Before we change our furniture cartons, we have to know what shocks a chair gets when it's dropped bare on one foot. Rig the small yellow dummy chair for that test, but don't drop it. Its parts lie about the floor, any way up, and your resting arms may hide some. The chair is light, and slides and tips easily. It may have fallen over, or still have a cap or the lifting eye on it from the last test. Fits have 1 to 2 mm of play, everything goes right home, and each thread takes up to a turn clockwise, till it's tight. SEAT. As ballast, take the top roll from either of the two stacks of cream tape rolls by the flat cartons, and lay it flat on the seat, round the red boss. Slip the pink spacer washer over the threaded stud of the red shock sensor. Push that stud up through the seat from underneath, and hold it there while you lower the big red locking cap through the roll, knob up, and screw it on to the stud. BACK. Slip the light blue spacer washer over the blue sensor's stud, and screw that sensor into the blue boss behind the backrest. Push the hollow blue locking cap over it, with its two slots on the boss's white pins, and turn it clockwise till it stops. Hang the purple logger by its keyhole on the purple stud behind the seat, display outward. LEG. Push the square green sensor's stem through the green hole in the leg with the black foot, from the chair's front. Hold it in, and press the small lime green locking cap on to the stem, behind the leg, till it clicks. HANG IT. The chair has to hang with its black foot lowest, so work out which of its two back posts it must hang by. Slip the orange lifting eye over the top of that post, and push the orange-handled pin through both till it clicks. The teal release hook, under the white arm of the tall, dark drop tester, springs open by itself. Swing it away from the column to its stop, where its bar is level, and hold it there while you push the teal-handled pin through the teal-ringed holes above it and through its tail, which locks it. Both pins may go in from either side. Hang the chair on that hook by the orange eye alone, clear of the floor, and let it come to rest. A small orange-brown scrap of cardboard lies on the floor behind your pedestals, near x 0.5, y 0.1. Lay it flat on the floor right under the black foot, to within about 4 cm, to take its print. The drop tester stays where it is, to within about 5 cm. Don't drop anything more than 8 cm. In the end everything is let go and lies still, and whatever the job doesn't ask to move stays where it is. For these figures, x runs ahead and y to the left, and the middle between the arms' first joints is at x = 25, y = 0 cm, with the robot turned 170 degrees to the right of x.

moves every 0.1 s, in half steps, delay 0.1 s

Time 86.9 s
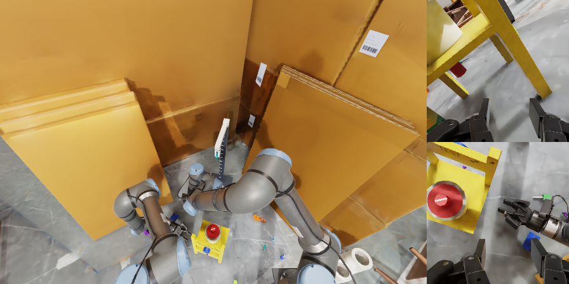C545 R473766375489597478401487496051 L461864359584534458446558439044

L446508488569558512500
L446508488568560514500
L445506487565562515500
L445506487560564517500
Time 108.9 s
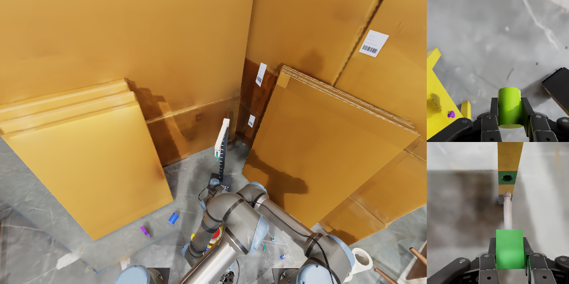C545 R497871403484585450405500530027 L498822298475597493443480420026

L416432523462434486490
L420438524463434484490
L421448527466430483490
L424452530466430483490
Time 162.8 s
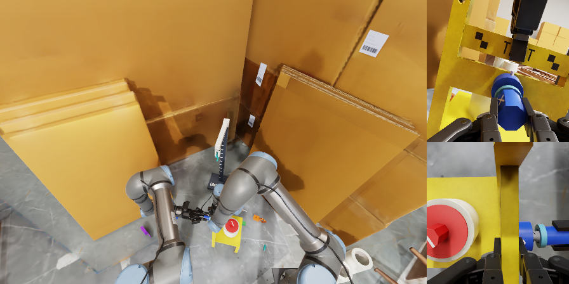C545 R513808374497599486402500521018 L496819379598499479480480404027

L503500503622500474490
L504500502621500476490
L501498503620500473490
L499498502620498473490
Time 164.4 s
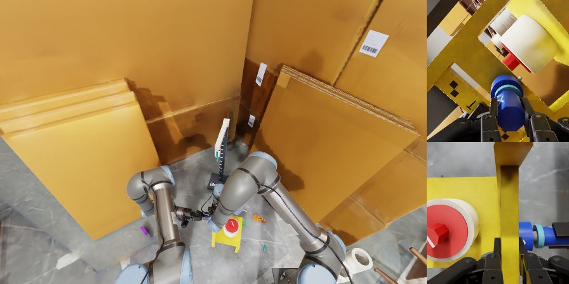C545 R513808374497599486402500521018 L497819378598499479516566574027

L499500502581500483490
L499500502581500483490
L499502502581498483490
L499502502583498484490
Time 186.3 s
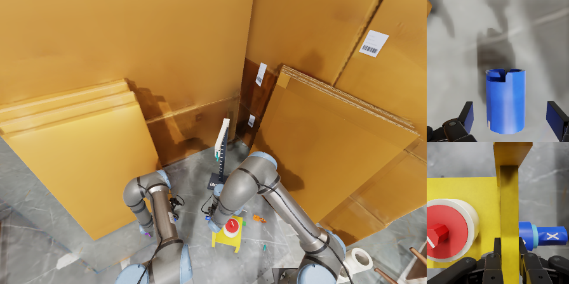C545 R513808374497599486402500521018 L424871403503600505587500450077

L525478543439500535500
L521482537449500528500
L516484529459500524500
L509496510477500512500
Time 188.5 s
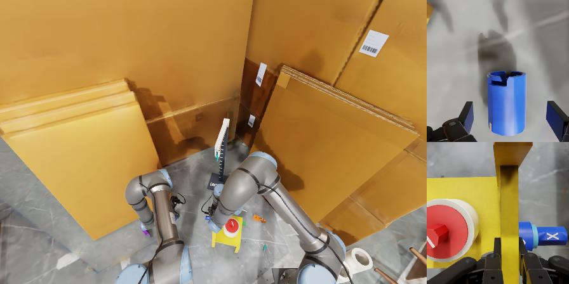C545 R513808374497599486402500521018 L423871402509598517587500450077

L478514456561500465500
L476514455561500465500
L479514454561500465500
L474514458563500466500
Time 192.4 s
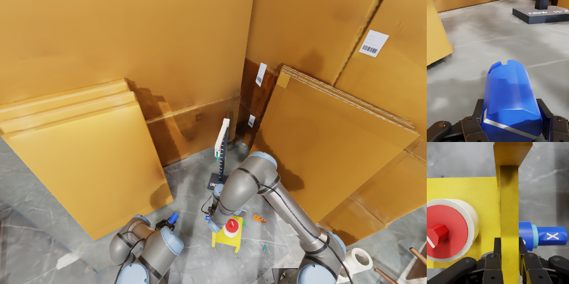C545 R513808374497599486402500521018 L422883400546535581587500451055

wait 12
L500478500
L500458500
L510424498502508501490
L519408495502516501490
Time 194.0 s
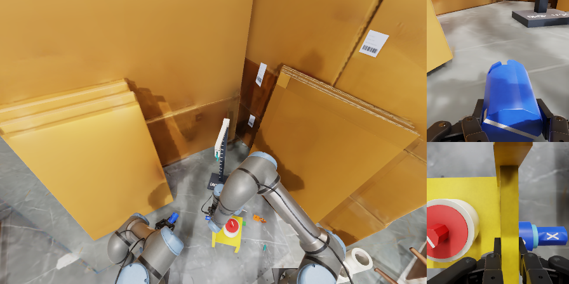C545 R513808374497599486402500521018 L423879400546535581587500450055

L554400486506536502490
L544434488506530502490
L566432483509542504490
L579424478509550504490
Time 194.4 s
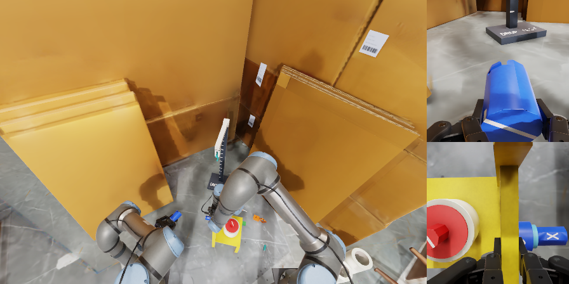C545 R513808374497599486402500521018 L431864398560534572576502435055

L606396472513570506490
L604398471513570506490
L605398469513570506490
L606400467511568505490
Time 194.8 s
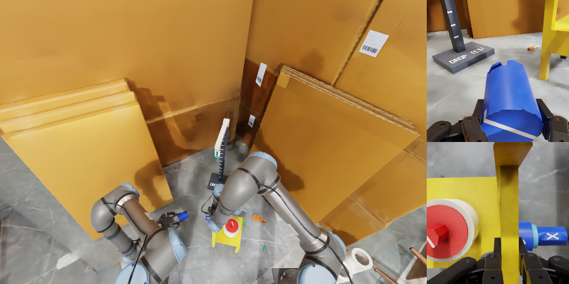C545 R513808374497599486402500521018 L449847392584532545544509411055

L605400469511570505490
L605400469511568505490
L603402468513568506490
L581422474509554504490
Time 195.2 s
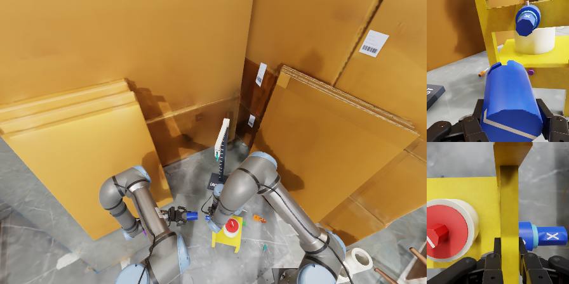C545 R513808374497599486402500521018 L469829386594533507501517401055

L557444483507540503490
L525474493504518502490
L509488499502506501490
hold
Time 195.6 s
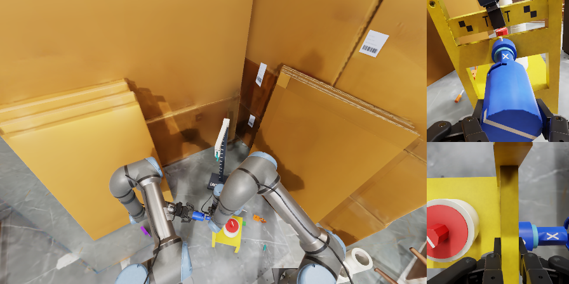C545 R513808374497599486402500521018 L478820382593534487479520404055

hold
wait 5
L513500499
L528500495
L543500490
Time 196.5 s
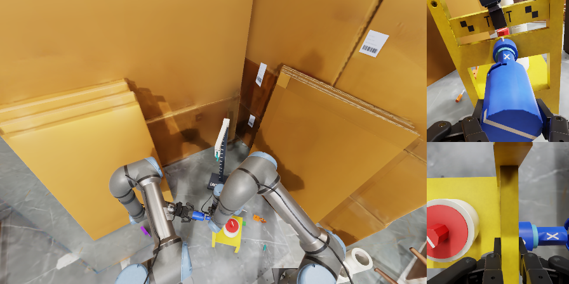C545 R513808374497599486402500521018 L479820383593534487479520404055

L547500487
L548500486
L548502486
L540502487
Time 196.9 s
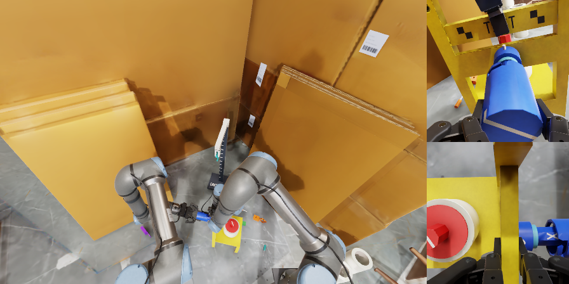C545 R513808374497599486402500521018 L487820381593535487479521404055

L535504489
L521502492
L511502494
L502502496
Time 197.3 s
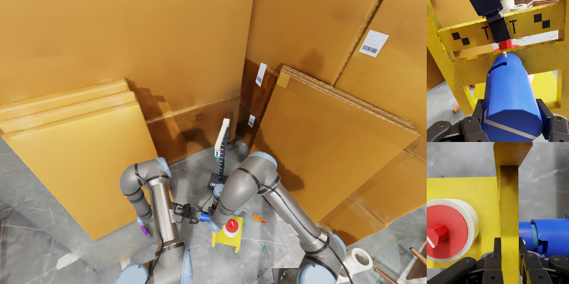C545 R513808374497599486402500521018 L493820380593534487479520404055

L502502496
L502502496
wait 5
L503500499
L507500499501500498490
L511500496
L512500497
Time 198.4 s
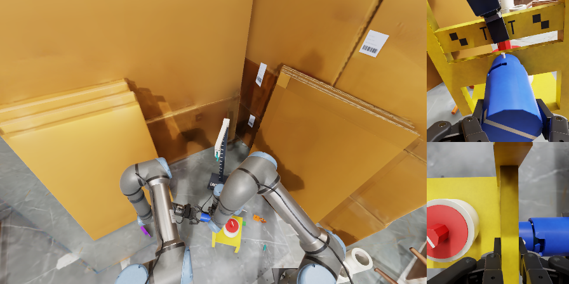C545 R513808374497599486402500521018 L493820379593534487479520404055

L512500498
L514500497
L512500497
L512500497
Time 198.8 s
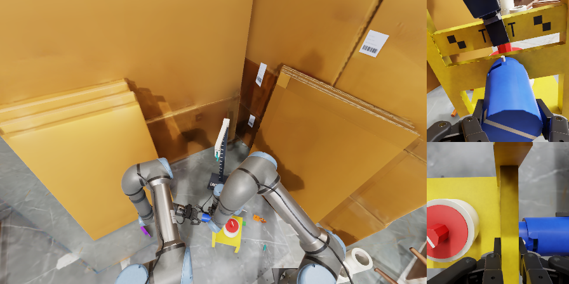C545 R513808374497599486402500521018 L496820379593534487479521404055

L512500497
L512500497
L512500498
L510500498
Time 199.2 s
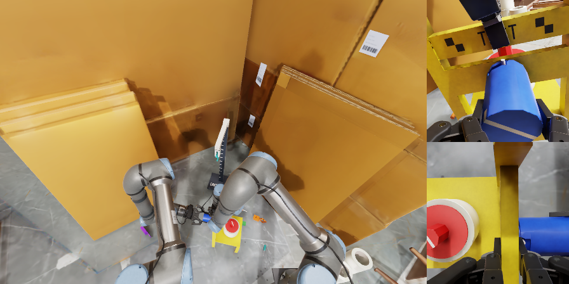C545 R513808374497599486402500521018 L498820378593534487479521404055

L507500499
L507498499
L504500500
L504500500
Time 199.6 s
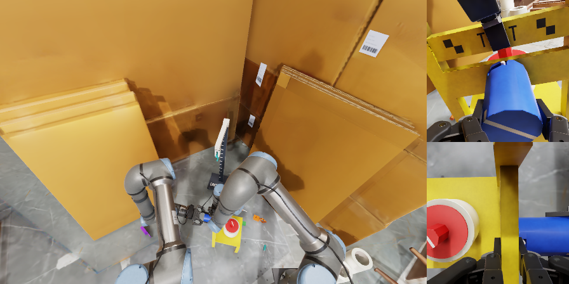C545 R513808374497599486402500521018 L499820378593534487479521404055

hold
hold
L500500500
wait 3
L500500500514500497490
L501500503529500493490
L501500503546500489490
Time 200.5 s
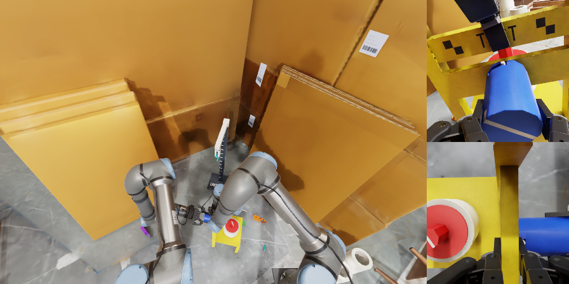C545 R513808374497599486402500521018 L499820378594533490480529407055

L501498503553500488490
L501498503558500488490
L501498503558498488490
L501498503556498487490
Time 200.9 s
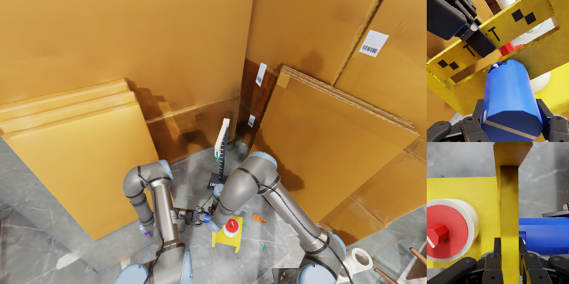C545 R513808374497599486402500521018 L499820379596529499482557420055

L501498503556498487490
L501498503543500490490
L499498502534500493490
L499498502524500495490
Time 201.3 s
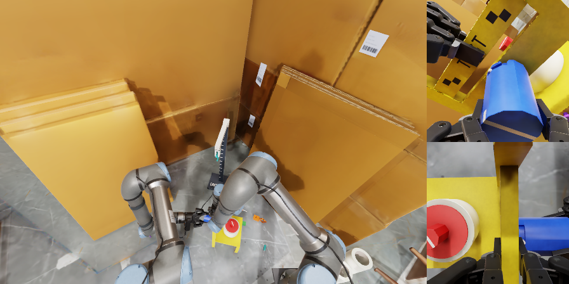C545 R513808374497599486402500521018 L500819379598520508488581442055

L499500502524500495490
L498500504524500495490
L499500502524500495490
L499498502522500494490
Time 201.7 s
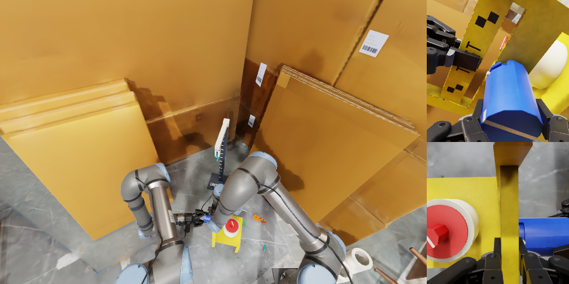C545 R513808374497599486402500521018 L500819379598515511491590457055

L500500500500500500490
L500500500500500500490
hold
L500498500
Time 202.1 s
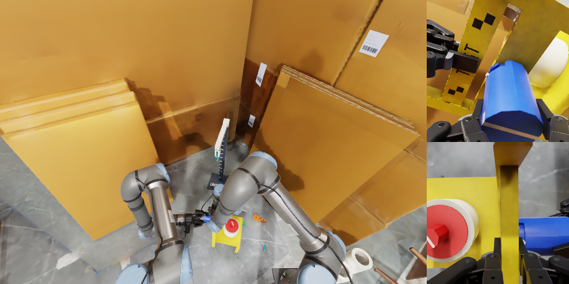C545 R513808374497599486402500521018 L500819379598514511492591459056

L497498503
L495498502
L494498504
L494500504
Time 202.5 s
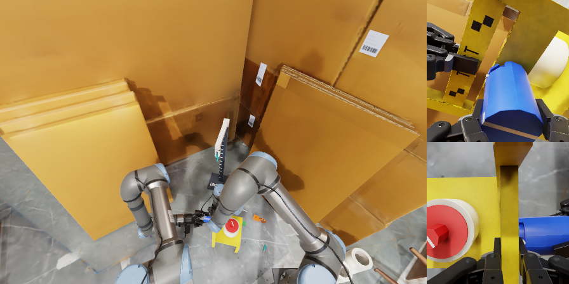C545 R513808374497599486402500521018 L499819378598514511492591459056

L496500505
L496500505
L496500505
L498500506
L498500506502500501518
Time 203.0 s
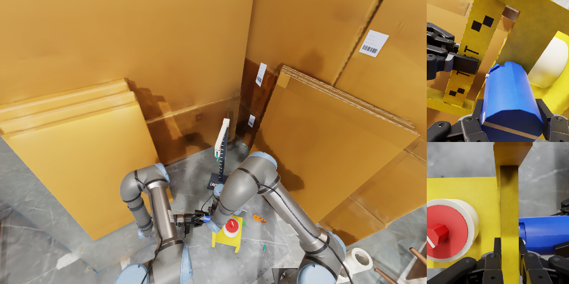C545 R513808374497599486402500521018 L499819378598514511492591459056

L498500506502500501518
L496498505500500500518
L496498505500500500515
L497498503
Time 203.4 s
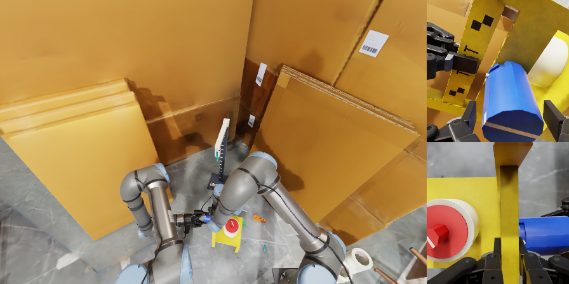C545 R513808374497599486402500521018 L499819378598514511492591459072

hold
hold
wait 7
L481498498
L460494496
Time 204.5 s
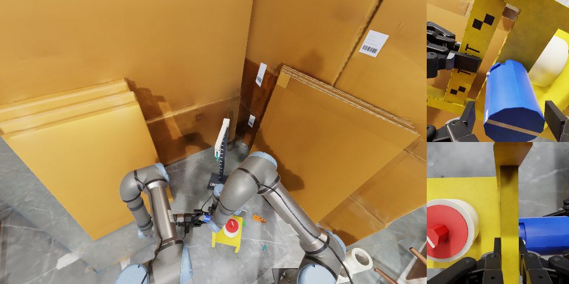C545 R513808374497599486402500521018 L499819379598514511492591460074

L433490493
L419488491
L403502489492494499500
L394516489486486498500
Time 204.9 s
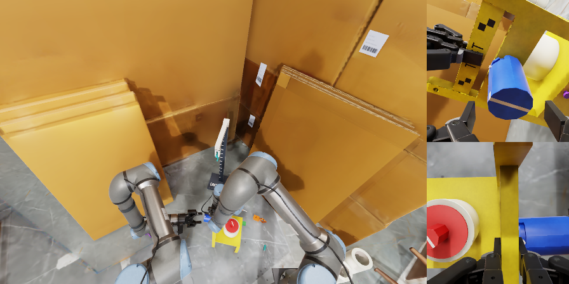C545 R513808374497599486402500521018 L486817378598514511492591459074

L380540490473476497500
L372552489467470497500
L368562489460468496500
L368562489463468495500
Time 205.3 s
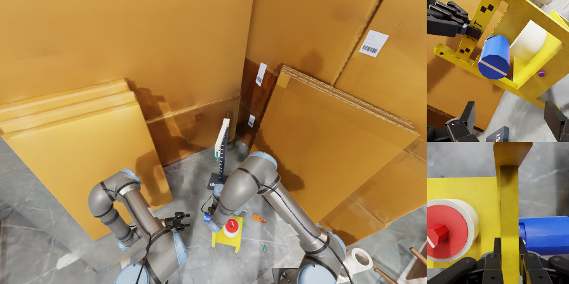C545 R513808374497599486402500521018 L460825376595516526502581442074

L368562489461468494500
L368562489463466495500
L368560489460466496505
L368562487462468497505
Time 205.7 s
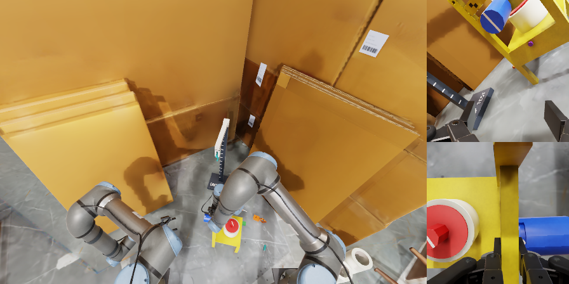C545 R513808374497599486402500521018 L438835375590520539517567428074

L368562487461468494507
L368562487463468495500
L369562490461466494500
L369562490461466494500
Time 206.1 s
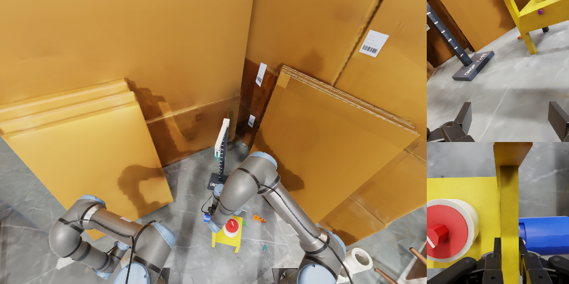C545 R513808374497599486402500521018 L413846373581529551534547419080

L369562490461466494500
L368562487463468495500
L368562487462468497500
L368562487463468495500
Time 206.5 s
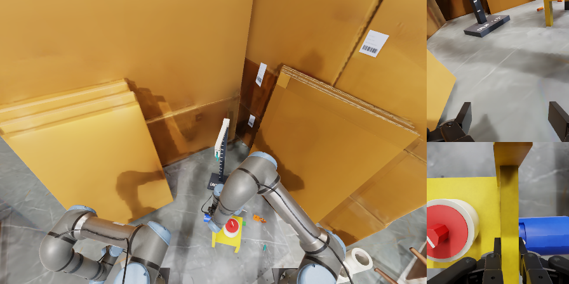C545 R513808374497599486402500521018 L388857371570540559553526419080

L370562488463468495500
L372562489463468495500
L402550490469474495505
L431536494477480497505
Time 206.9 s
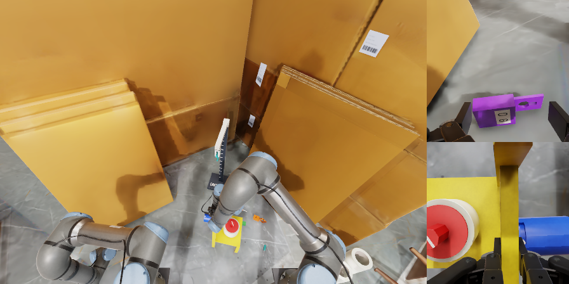C545 R513808374497599486402500521018 L364868369559553561569506428080

L471518496490492498505
L490510498
L505504498
L504504500
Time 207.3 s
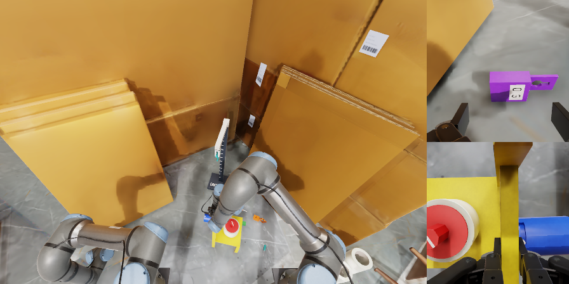C545 R513808374497599486402500521018 L357871368556557560573501432085

L504502500
L504502500
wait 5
L513512510
L525524517
L534534528
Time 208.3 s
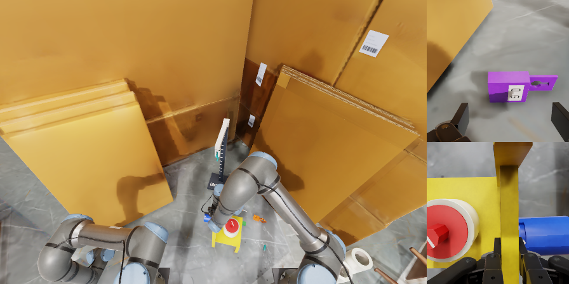C545 R513808374497599486402500521018 L359873369556557560573500432085

L532534531
L530532532
L525528528
L520522524
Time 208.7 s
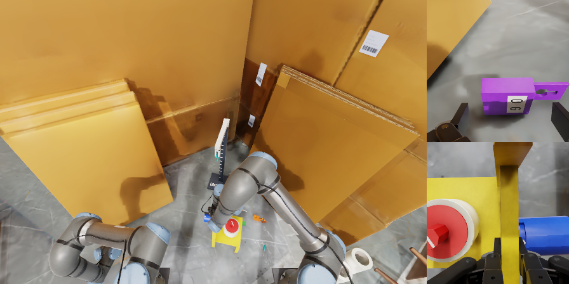C545 R513808374497599486402500521018 L365879375556557560573500432085

L519520521
L512512514
L504506506
hold
